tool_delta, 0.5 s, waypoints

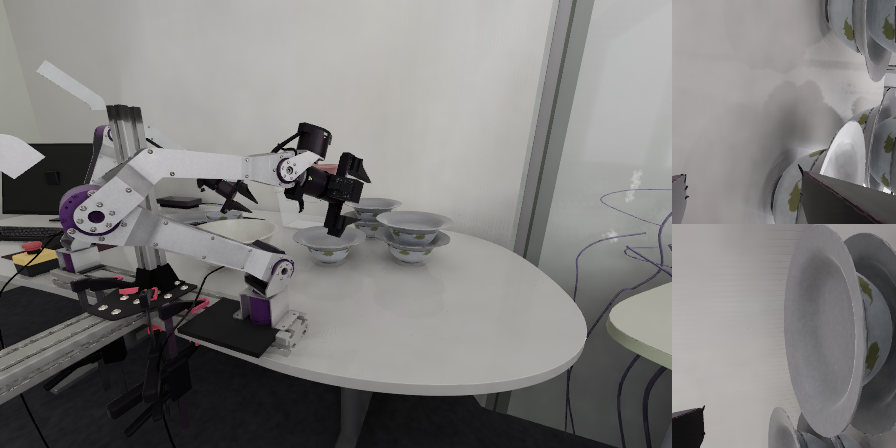R 61 117 636, 68 35 64, -25 94 -24, 89. L -312 206 999, 83 56 -2, 56 -83 -2, 39. Camera 348, 0 27 96, 100 0 0

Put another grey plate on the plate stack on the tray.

R500500500500500500501 L480543565487466519501
